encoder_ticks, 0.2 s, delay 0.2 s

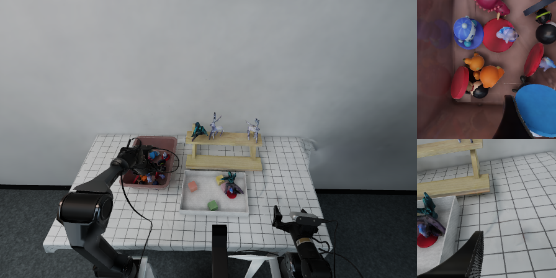R joints -3 2 0 1 25 7, 169 -307 148, 92 -5 -38, -10 -99 -11, 100. L joints -5 98 -64 1 44 -4, 370 270 108, 27 -2 -96, -5 -100 0, 44. Camera -103 14 882, 66 -2 -76, -2 -100 1
2017,2069,2048,2060,2336,2128,100,1993,3161,1325,2054,2545,2008,44

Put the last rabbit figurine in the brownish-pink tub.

2017,2069,2048,2060,2336,2128,100,1996,3208,1370,2056,2452,2004,0
